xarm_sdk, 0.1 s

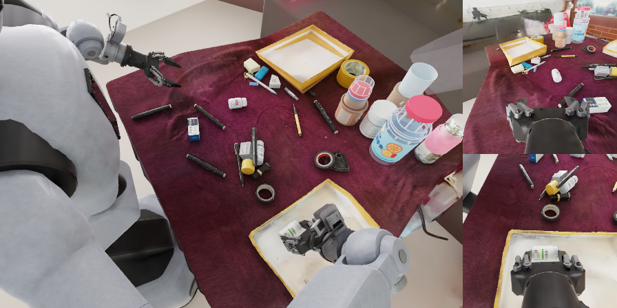R 431 -271 37, -12 48 -87, 97 25 1, 59. L 306 324 108, 79 -23 -57, -28 -96 -2, 90. Camera 204 -408 801, 19 47 -86, 93 -37 0
right.set_servo_cartesian([431.0, -271.0, 36.9, 179.5, -29.6, 105.0])
right.set_gripper_position(563)
left.set_servo_cartesian([305.9, 324.1, 107.6, -178.4, -55.5, -17.8])
left.set_gripper_position(850)

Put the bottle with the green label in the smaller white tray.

right.set_servo_cartesian([430.9, -271.1, 26.3, 179.9, -29.9, 104.8])
right.set_gripper_position(684)
